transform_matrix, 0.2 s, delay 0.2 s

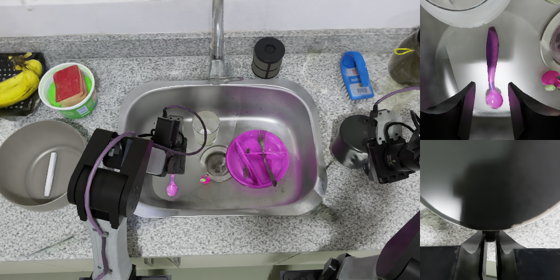R 245 -364 235, 31 13 -94, 25 -97 -5, 8. L 349 140 66, 45 -7 -89, -15 -99 0, 42. Camera -4 37 1024, 41 -1 -91, -3 -100 0
right matrix: 0.917 0.247 0.312 0.245 0.218 -0.968 0.126 -0.364 0.333 -0.047 -0.942 0.235; gripper: 0.008
left matrix: 0.881 -0.148 0.449 0.349 -0.130 -0.989 -0.070 0.140 0.455 0.003 -0.891 0.066; gripper: 0.042

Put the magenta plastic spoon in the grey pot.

right matrix: 0.880 0.292 0.375 0.261 0.263 -0.956 0.129 -0.381 0.396 -0.015 -0.918 0.253; gripper: 0.000
left matrix: 0.887 -0.133 0.443 0.349 -0.122 -0.991 -0.053 0.138 0.446 -0.007 -0.895 0.050
